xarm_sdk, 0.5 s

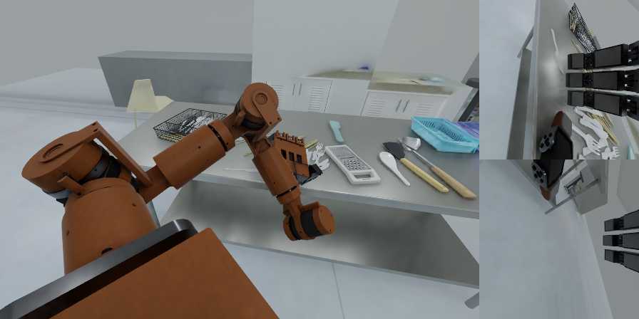R 501 -437 -225, 58 13 -80, -15 99 5, 114, tips -129 -30 147, -227 -163 111, -204 -195 108, -176 -221 95. L 574 446 15, -3 29 -96, -11 95 29, 26, tips -136 68 120, -124 97 122, -99 121 121, -74 145 110. Base. Head 53 35. Camera 57 44 513, 50 65 -57, 80 -60 0
right.set_servo_cartesian([501.3, -437.2, -225.4, 176.2, 36.5, -173.8])
right.set_gripper_position(850)
right.move_thumb(-129.3, -29.6, 147.3)
right.move_index(-227.2, -162.8, 110.7)
right.move_middle(-203.6, -194.8, 108.2)
right.move_ring(-176.4, -221.1, 95.2)
left.set_servo_cartesian([574.2, 446.2, 15.1, 162.9, 0.1, -173.5])
left.set_gripper_position(182)
left.move_thumb(-135.7, 67.5, 120.3)
left.move_index(-124.5, 97.0, 122.0)
left.move_middle(-98.9, 121.4, 121.4)
left.move_ring(-74.5, 144.8, 110.0)
base.move(0.0, 0.0, 0.0)
head.move(52.9, 34.6)

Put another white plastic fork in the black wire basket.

right.set_servo_cartesian([501.4, -437.1, -225.3, 176.3, 36.5, -173.7])
right.move_thumb(-129.0, -29.9, 147.3)
right.move_index(-226.6, -162.5, 111.2)
right.move_middle(-203.0, -194.4, 108.8)
right.move_ring(-176.2, -221.0, 95.3)
left.set_servo_cartesian([553.2, 440.7, 15.1, 163.1, 0.1, -174.4])
left.set_gripper_position(179)
left.move_thumb(-135.5, 67.7, 120.2)
left.move_index(-123.8, 96.3, 121.9)
left.move_middle(-98.6, 121.1, 121.3)
left.move_ring(-74.5, 144.9, 110.0)
head.move(52.8, 34.7)
